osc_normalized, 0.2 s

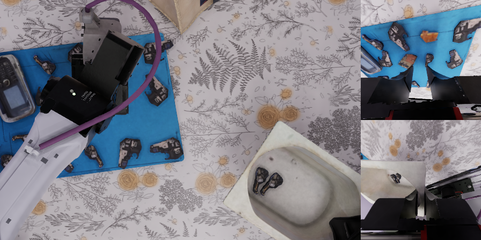R 136 -269 133, 42 2 -91, -54 -79 -27, 12. L 344 132 30, 28 9 -96, -1 -100 -10, 37. Camera 307 1 849, -1 -1 -100, 0 -100 1

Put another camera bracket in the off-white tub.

[0.001, -0.004, -0.001, 0.000, 0.000, 0.000, 1.00, 0.001, 0.002, -0.001, -0.002, 0.008, -0.002, 0.09]
